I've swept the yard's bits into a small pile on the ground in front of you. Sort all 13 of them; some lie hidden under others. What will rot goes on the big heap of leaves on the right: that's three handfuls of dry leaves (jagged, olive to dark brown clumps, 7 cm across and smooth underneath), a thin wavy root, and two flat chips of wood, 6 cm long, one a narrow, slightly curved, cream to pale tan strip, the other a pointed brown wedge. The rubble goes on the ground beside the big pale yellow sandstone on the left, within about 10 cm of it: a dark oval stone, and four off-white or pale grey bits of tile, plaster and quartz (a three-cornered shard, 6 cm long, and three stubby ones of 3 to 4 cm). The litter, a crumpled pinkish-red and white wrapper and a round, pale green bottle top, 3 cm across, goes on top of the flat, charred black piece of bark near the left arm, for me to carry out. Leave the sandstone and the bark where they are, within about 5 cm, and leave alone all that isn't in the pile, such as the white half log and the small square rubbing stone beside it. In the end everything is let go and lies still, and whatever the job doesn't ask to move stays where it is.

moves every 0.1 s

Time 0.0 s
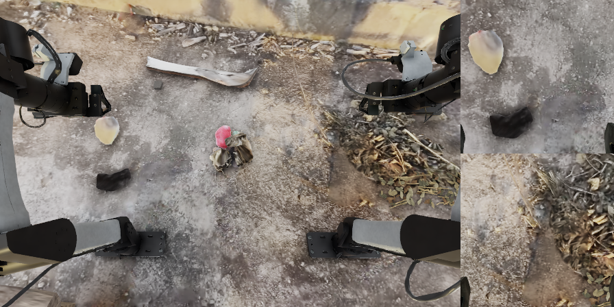C564 R589618333498590544600502500098 L414615332502588547600497500098

R487506502498499499500
R473513504496498499500
R466516505495497499500
R466517505495499499500
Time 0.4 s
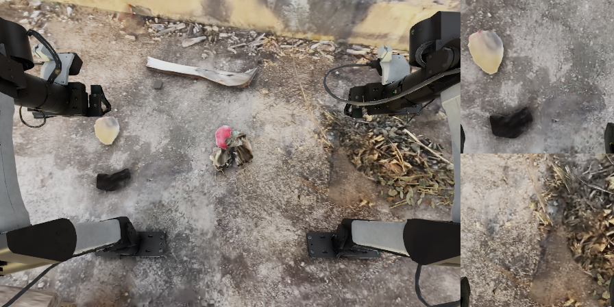C564 R580621333496592540600501506098 L414615333502588547600497500098

R467517507495501499500
R466519508494502498500
R464520508494502498500
R465520508494502498500
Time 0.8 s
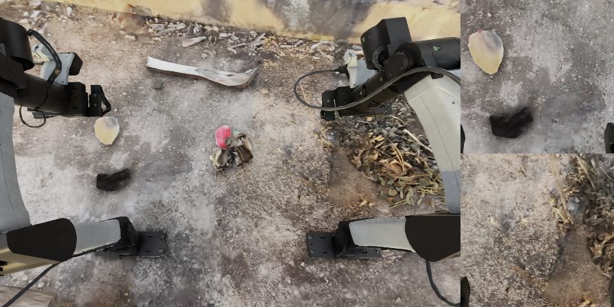C564 R568627335496594533599500511098 L414615333502588547600497500098

R465520507495502498500
R465520507495502499500
R464520507494501499500
R464520507494501499500
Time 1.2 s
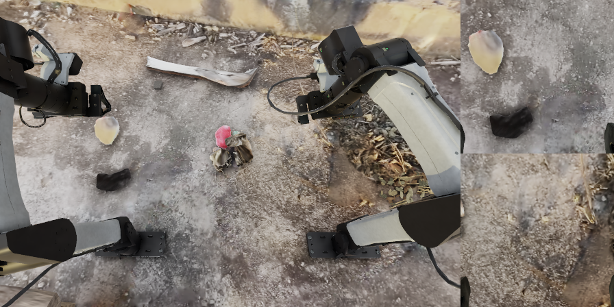C564 R555634337497596526599499514098 L414615333502588547600497500098

R463519507494501498500
R461515508496500499500
R461511509497500499500
R461511509497500500500
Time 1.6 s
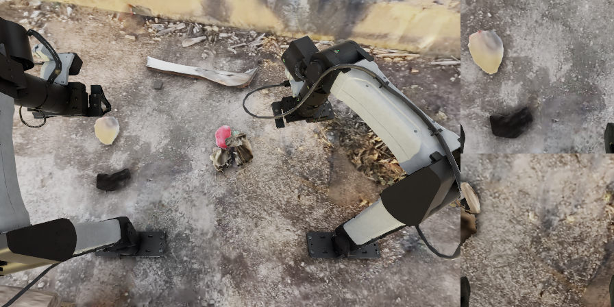C564 R542641338498598519598498517098 L414615333502588547600497500098

R461513509496500499500
R462514507496500499500
R461515506495499499500
R461515505494499499500
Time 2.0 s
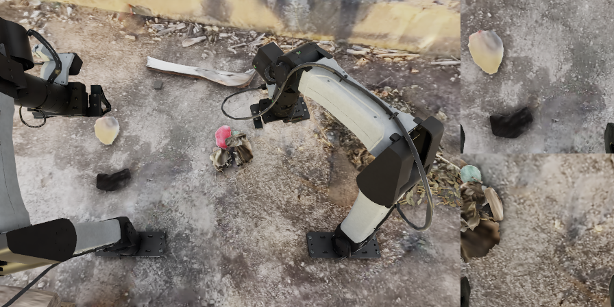C564 R529647341499599515598498520098 L414615333502588547600497500098

R461514504494499500500
R461516502493499500500
R463516499492498500500
R466514498492498499500
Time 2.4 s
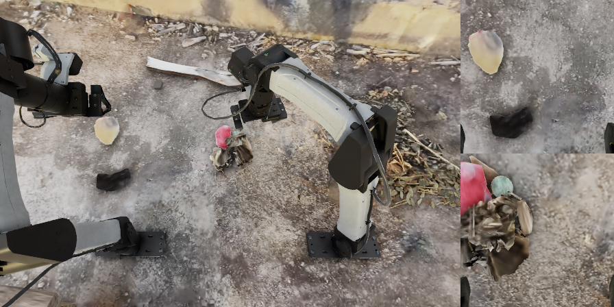C564 R516653345498599511597499523098 L414615333502588547600497500098

R474511496492499499500
R480509494493499499500
R485508493493500499500
R486507493494500498500
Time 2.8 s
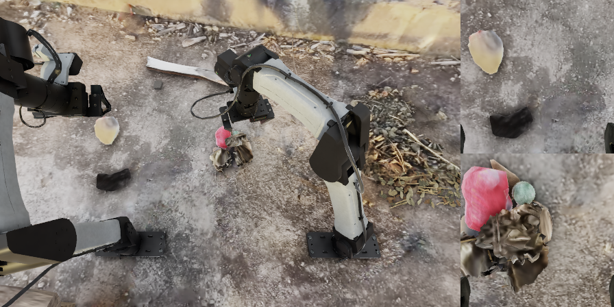C564 R509656346498600507597500525098 L414615333502588547600497500098

R487507493494499498500
R490507492494499498500
R492506492495499498500
R495504492495500498500
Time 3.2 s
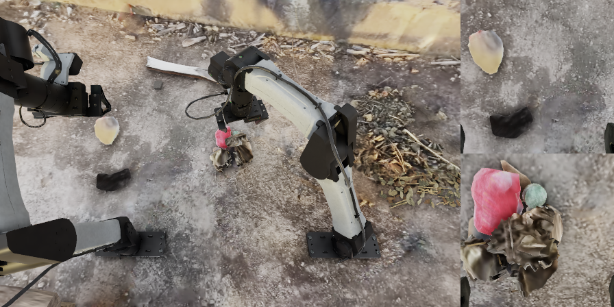C564 R506658346498600505597500526098 L414615333502588547600497500098

R494504493496500499500
R493504493495500499500
R493505493495500498500
R494505493496500498500
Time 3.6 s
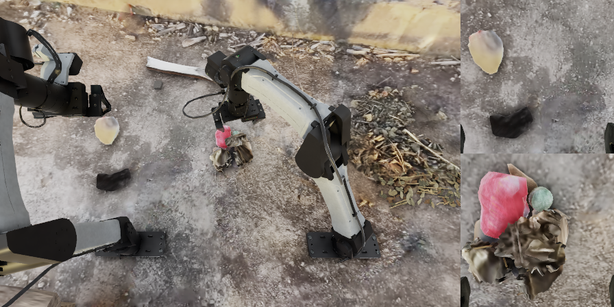C564 R503658347498600505597501526098 L414615333502588547600497500098

R498504491496500498500
R500503490496500498500
R501503491496500498500
R501503491496500498500
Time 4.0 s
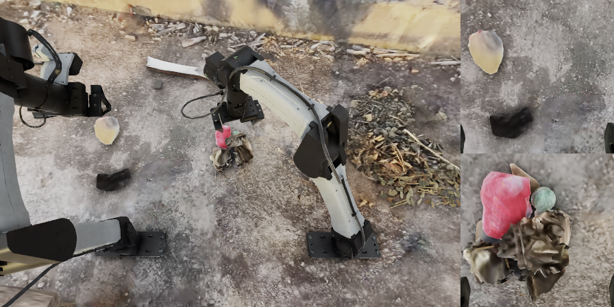C564 R503658347498600504596501526098 L414615333502588547600497500098

R501503491496500498500
R501502493496500498500
R500502495
R500502498
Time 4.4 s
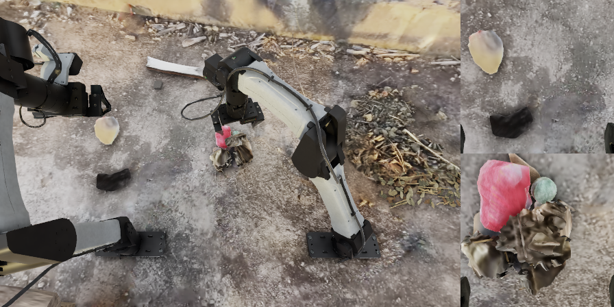C564 R503659345500600501596500526098 L414615333502588547600497500098

hold
hold
hold
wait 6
R499509502501502500500
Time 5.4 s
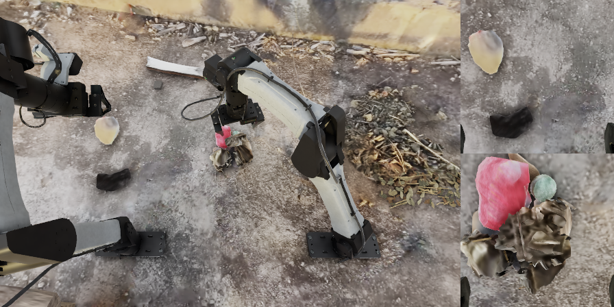C564 R503659344500600500597500526098 L414615333502588547600497500098

R498520503500503500500
R499530503500504500500
R498530503500503500500
R497524505502503502500
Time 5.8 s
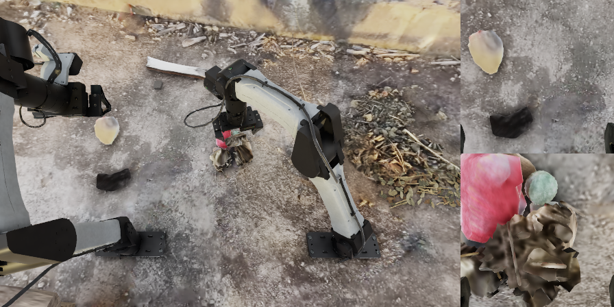C564 R504669344503600498597498524098 L414615333502588547600497500098

R496516507503502503500
R497514506503502502500
R498508505503502502500
R499507503502502502500
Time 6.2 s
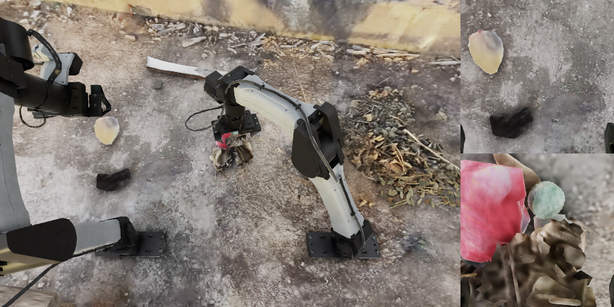C564 R503674345501600499598499522098 L414615333502588547600497500098

R500508502
R501507501
R501506501
R501505501
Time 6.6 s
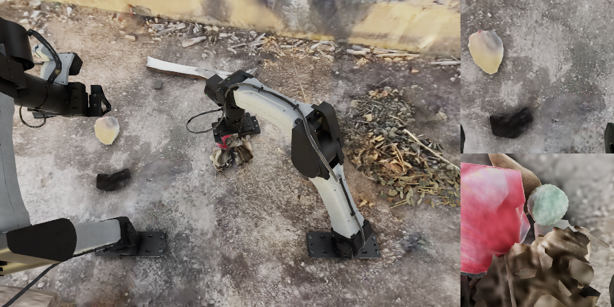C564 R502677345501600499598499522098 L414615333502588547600497500098

R501504501
R501502501
R502501500
R502500500501500500494
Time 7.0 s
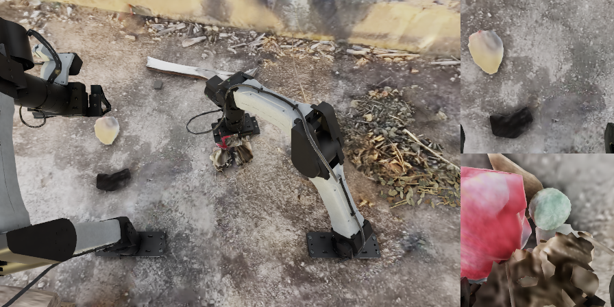C564 R502678346500600500598500521097 L414615333502588547600497500098

R503499499501500500494
R503499499500500500488
R503499499500500500488
R502497500501500501488
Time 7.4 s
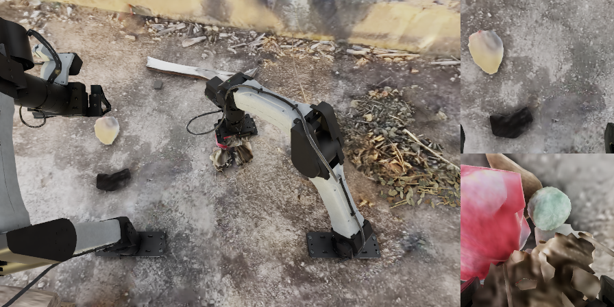C564 R502678345501600499598499521081 L414615333502588547600497500098

R502497500501500501488
R501495501501500501488
R499491503502500502488
R499491503502500502488
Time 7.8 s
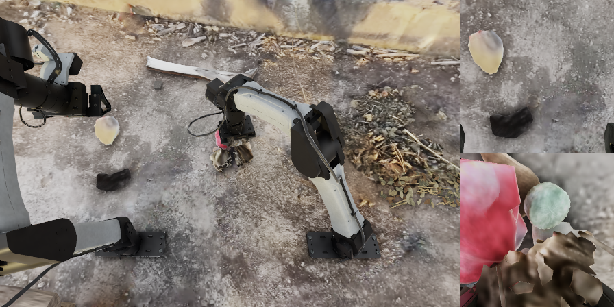C564 R503679345501600499598499521063 L414615333502588547600497500098

R499493502502500501488
R499496501501500501488
R499499501500500500488
R500501501500500500488
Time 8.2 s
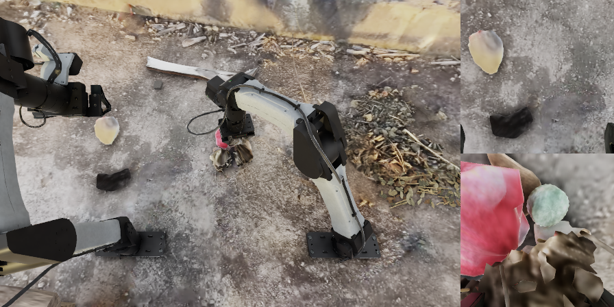C564 R503677345500600500598500521058 L414615333502588547600497500098

R499501501500500500494
R499501500500500500494
R499501500500500500494
R500501501500500500504
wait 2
R499486500
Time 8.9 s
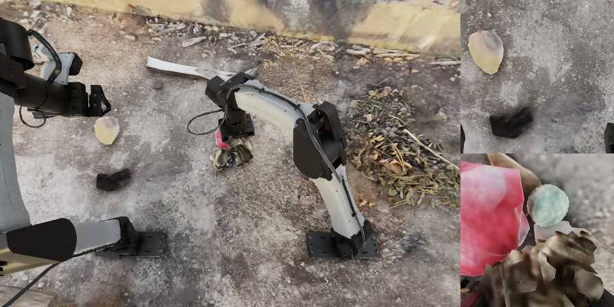C564 R502677345500600500598500521058 L414615333502588547600497500098

R499471500
R500465500
R509465497
R518470493496501496500
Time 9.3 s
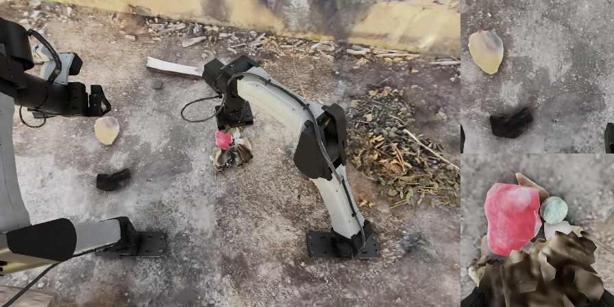C564 R500663348495600506598504522058 L414615333502588547600497500098

R521474491495501495500
R533483495495501494500
R544489499495502494500
R549495501495501494500
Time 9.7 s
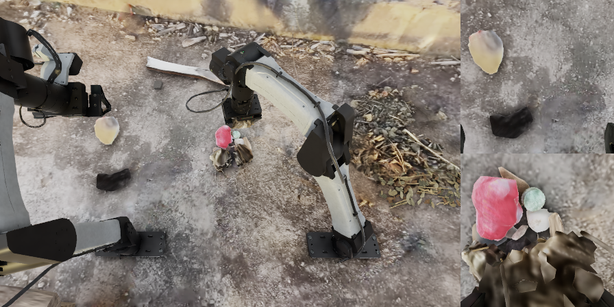C564 R508657348498600503598502519058 L414615333502588547600497500098

R551496502497501496500 L504502501
R549497503499500497500 L509505502498500500500
R547499504 L511507502
R545501508 L517510504497500500500
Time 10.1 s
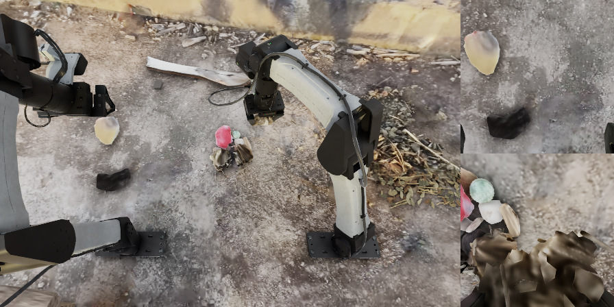C564 R524655349500600500599500516058 L417616333503589546600497498098

R545502510502499498500 L520513505495499500500
R544503509 L521514506495499501500
R545503509 L521516507495498501500
R546503509502498498500 L520518507494497501500
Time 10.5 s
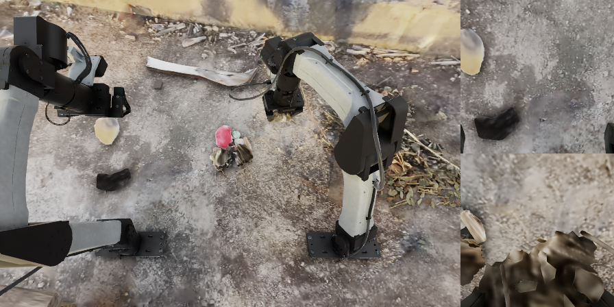C564 R537655353500600501599500514058 L425619335504591542600498495098

R545503508 L520517507494496501500
R546503508501499498500 L520516507495496501494
R545503507 L521517507495496501494
R545503507501498498500 L520516506495497501500
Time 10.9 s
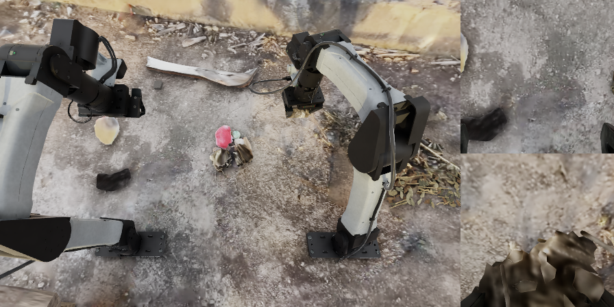C564 R552655356500600502599500511058 L433624337504592538600498494093

R546504505501498497500 L521517507494497501500
R546503505501498497500 L521517507494497501500
R545503505501498498500 L521517506494497501500
R545503506500498498500 L521515506495497501493
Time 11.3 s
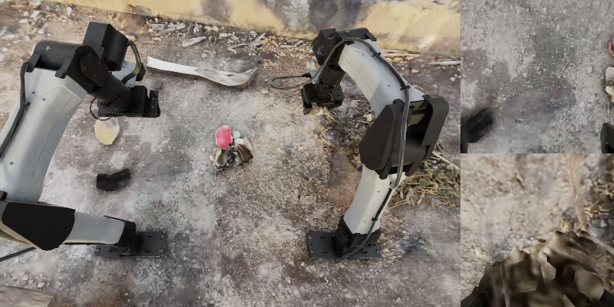C564 R566656359501600504600499509058 L441629339504595532600498494091

R545504505500498498500 L521514506495497502493
R544504505 L521513506496497502500
R544504506500498498500 L522512507496498502500
R545505507 L522510508497498501500
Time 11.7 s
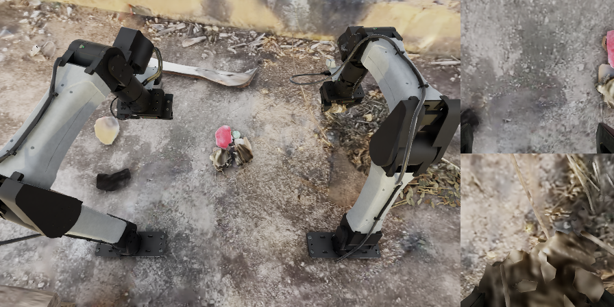C564 R579655360501600505600498508058 L448634340503596527600499493086

R543505509500498498500 L522509509497498501500
R544508510 L522510508496498501494
R544512510498498498500 L523511508496498501494
R544515508497499499500 L522511507496498501500
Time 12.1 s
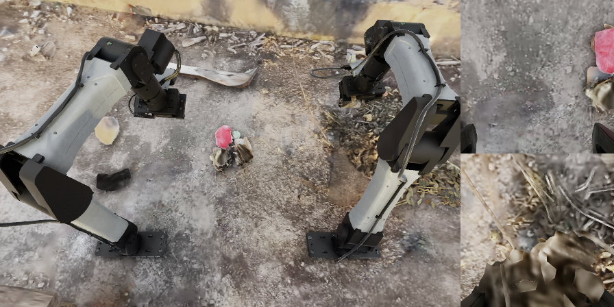C564 R595654364503600509600497506058 L456638343503597522600499492081

R544515507496499499500 L523511506496498501500
R544514507496499499500 L523511506496498501500
R542513506496498499500 L523511506496498501500
R542514504496498500500 L523511505495499502495
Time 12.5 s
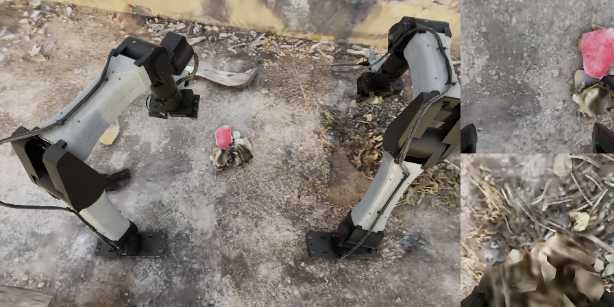C564 R609654368504599511600495503058 L464642345503598519600499492080

R543515503495498500500 L524512505495499502495
R542515503495499501500 L523512503494499502500
R542516503497499500500 L523513501493499502500
R541518502498499500500 L522513501493499501500
